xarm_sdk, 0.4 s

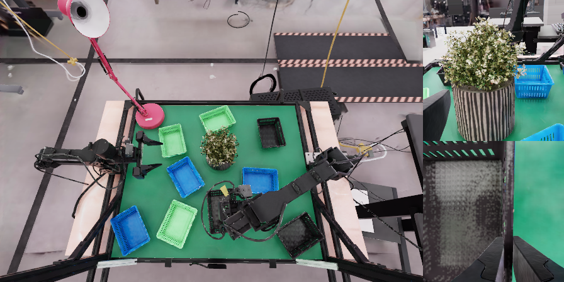R -181 -78 128, 15 23 -96, 11 -97 -21, 5. L 8 219 197, 6 -100 0, -100 -6 -4, 79. Camera -251 7 922, 40 2 -92, 1 -100 -1
right.set_servo_cartesian([-181.4, -78.4, 127.6, -167.6, -9.7, 4.6])
right.set_gripper_position(58)
left.set_servo_cartesian([7.9, 219.0, 197.2, -89.4, -87.8, -177.0])
left.set_gripper_position(850)

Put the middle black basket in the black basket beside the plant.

right.set_servo_cartesian([-142.4, -128.9, 131.7, -167.6, -9.8, 4.6])
right.set_gripper_position(0)
